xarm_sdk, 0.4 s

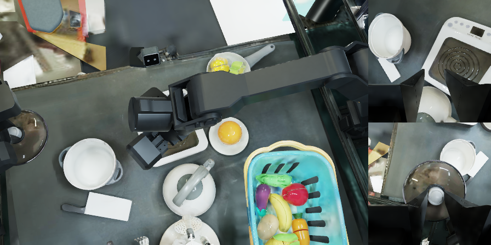R -139 -299 188, -4 22 -98, 97 22 1, 23. L -77 -26 104, -13 -36 -93, -51 82 -25, 32. Camera 119 -29 781, -30 9 -95, 27 96 1
right.set_servo_cartesian([-138.6, -299.3, 188.4, 179.3, -12.6, 103.1])
right.set_gripper_position(227)
left.set_servo_cartesian([-76.8, -26.1, 103.7, -165.0, -16.7, -152.5])
left.set_gripper_position(318)

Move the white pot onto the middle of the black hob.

right.set_servo_cartesian([-138.8, -299.3, 188.7, 179.4, -12.5, 103.2])
right.set_gripper_position(166)
left.set_servo_cartesian([-79.3, -50.9, 102.6, -162.3, -17.3, -155.9])
left.set_gripper_position(319)
